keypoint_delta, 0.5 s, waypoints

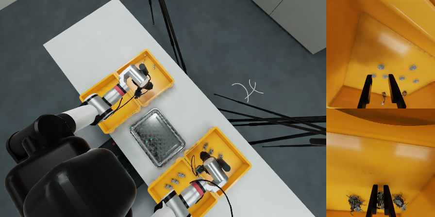R 299 998 -152, 0 100 0, -74 0 68, 12. L -126 967 341, -3 100 -8, -94 0 35, 31. Camera 1019, 0 98 18, 100 0 0

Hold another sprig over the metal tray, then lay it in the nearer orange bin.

R500501500491499508508499492 L500500500496500501504500498
